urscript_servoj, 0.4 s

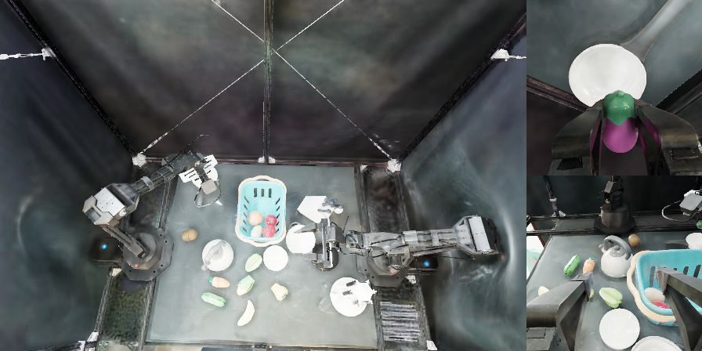R joints 1 -36 59 6 -11 -6, 0 -108 268, 0 98 -19, 100 0 0, 62. L joints 51 3 22 11 60 102, 313 267 104, 16 6 -98, -57 82 -4, 24. Camera -213 -3 1241, 42 1 -91, 2 -100 0
servoj([0.0175, -0.6341, 1.0237, 0.1053, -0.1978, -0.0990]) # right
rq_move(1) # right
servoj([0.8950, 0.0499, 0.3884, 0.1949, 1.0541, 1.7817]) # left
rq_move(157) # left

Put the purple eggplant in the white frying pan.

rq_move(0) # right
servoj([0.8956, 0.0939, 0.3392, 0.2102, 1.1110, 1.8524]) # left
rq_move(255) # left
